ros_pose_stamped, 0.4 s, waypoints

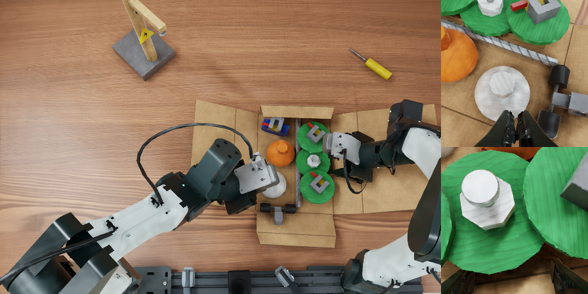R 272 -225 18, 12 59 -80, 98 -18 2, 57. L 201 -48 70, 13 -70 -70, -97 -25 7, 0. Camera 20 2 890, 32 4 -95, -1 -100 -5
right_pose: {position: {x: 0.2720, y: -0.2252, z: 0.0176}, orientation: {x: -0.726, y: -0.609, z: -0.250, w: 0.199}}
right_gripper: {position: 0.0575}
left_pose: {position: {x: 0.2014, y: -0.0480, z: 0.0695}, orientation: {x: 0.738, y: -0.553, z: 0.287, w: 0.261}}
left_gripper: {position: 0.0000}

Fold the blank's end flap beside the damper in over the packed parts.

right_pose: {position: {x: 0.2695, y: -0.2337, z: 0.0109}, orientation: {x: -0.739, y: -0.605, z: -0.227, w: 0.191}}
right_gripper: {position: 0.0573}
left_pose: {position: {x: 0.1615, y: -0.0372, z: 0.0788}, orientation: {x: 0.658, y: -0.612, z: 0.314, w: 0.306}}
